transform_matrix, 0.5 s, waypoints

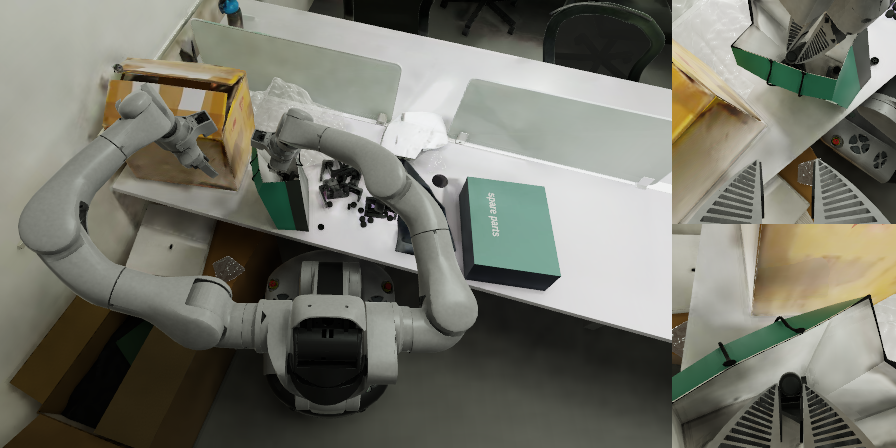R 614 197 178, 32 28 -91, 93 -29 24, 19. L 502 357 318, 24 -13 -96, -80 -59 -12, 47. Camera -199 -8 1294, 47 0 -88, 2 -100 2
right matrix: 0.192 0.927 0.321 0.614 0.916 -0.287 0.279 0.197 0.351 0.240 -0.905 0.178; gripper: 0.019
left matrix: 0.548 -0.802 0.237 0.502 -0.800 -0.586 -0.129 0.357 0.243 -0.119 -0.963 0.318; gripper: 0.047

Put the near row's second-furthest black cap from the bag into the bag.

right matrix: 0.192 0.927 0.322 0.615 0.918 -0.286 0.274 0.196 0.346 0.243 -0.906 0.173; gripper: 0.034
left matrix: 0.549 -0.801 0.237 0.502 -0.800 -0.586 -0.130 0.357 0.243 -0.119 -0.963 0.318; gripper: 0.048
